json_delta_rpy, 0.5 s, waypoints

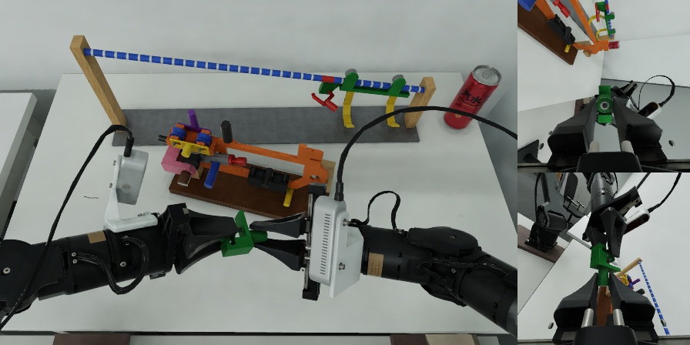R 174 -2 237, 23 95 -19, 77 -5 64, 15. L 167 48 260, 36 -84 -40, 14 -38 92, 25. Camera -4 -7 705, 50 2 -87, 1 -100 -1

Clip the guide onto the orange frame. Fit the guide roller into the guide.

{"right": {"position": {"x": 0.5, "y": -0.3, "z": 0.0}, "grip": 0.00}, "left": {"position": {"x": 4.4, "y": -11.7, "z": -6.6}, "rotation": {"roll": 0.2, "pitch": -0.6, "yaw": 0.2}, "grip": 0.21}}
